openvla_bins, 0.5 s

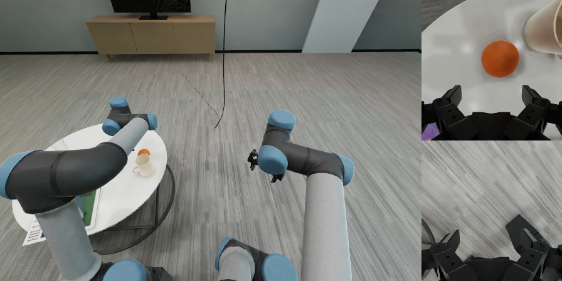R 214 139 744, 0 70 71, 76 46 -46, 85. L -437 21 1058, -1 70 72, -15 71 -69, 84. Camera 881, 0 -70 -72

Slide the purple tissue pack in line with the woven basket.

128 128 128 128 128 128 255 120 116 142 135 63 68 254
